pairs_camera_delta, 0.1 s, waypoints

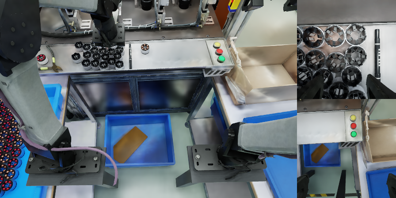R 265 -207 398, -2 3 100, 100 -1 2, 90. L -132 -203 662, -3 13 99, 100 -2 3, 49. Camera 557, 1 -48 -88

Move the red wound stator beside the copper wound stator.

R: position x=+0 y=+0 z=+0 | L: position x=-99 y=+4 z=-2 rotation rx=+2.4 ry=+5.1 rz=+7.3 grip=+1
